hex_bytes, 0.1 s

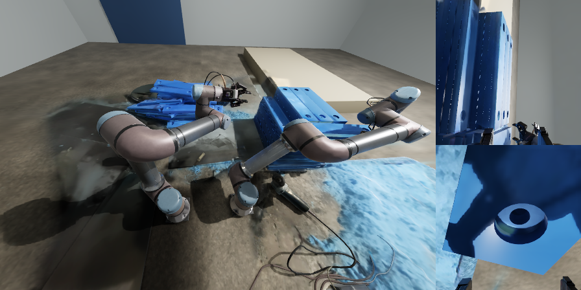R 1037 488 598, 57 79 22, -36 0 93, 87. L 192 369 684, 95 18 25, 18 -98 5, 47. Camera 893, 3 77 64, 100 -4 0

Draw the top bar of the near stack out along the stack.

82180182C8008008000127E27EF8367F97D880874A
